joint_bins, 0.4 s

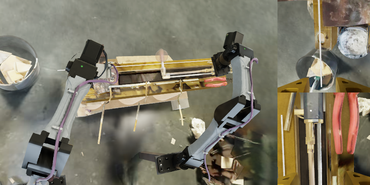R joints -24 128 118 -71 21 63, 406 -543 125, -1 -39 -92, -100 -2 2, 39. L joints -27 118 103 -55 -2 64, 428 89 126, 31 -12 -94, -95 -1 -31, 21. Camera 170 189 973, 17 -34 -93, -15 -94 32

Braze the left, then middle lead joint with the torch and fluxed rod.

128 127 127 128 128 128 110 128 128 128 128 128 128 60
